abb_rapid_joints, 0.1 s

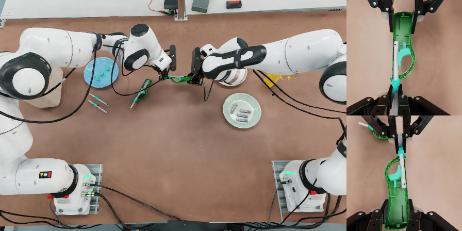R joints 17 37 27 -113 38 167 -85, 497 -34 77, 5 55 -83, 100 -9 0, 38. L joints 2 42 -42 -107 25 144 40, 510 91 87, -1 -24 -97, -100 2 0, 12. Camera -40 44 1050, 33 1 -95, -2 -100 -2
T_ROB_R: MoveAbsJ [16.6,37.4,27.4,-112.9,37.7,167.2,-84.8], vmax, fine, tool0;
T_ROB_R: g_MoveTo 38.1;
T_ROB_L: MoveAbsJ [2.2,41.6,-41.7,-107.4,25.1,144.5,39.6], vmax, fine, tool0;
T_ROB_L: g_MoveTo 11.6;

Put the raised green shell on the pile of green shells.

T_ROB_R: MoveAbsJ [15.8,37.4,28.3,-113.2,37.8,167.4,-85.5], vmax, fine, tool0;
T_ROB_R: g_MoveTo 34.7;
T_ROB_L: g_MoveTo 0.0;
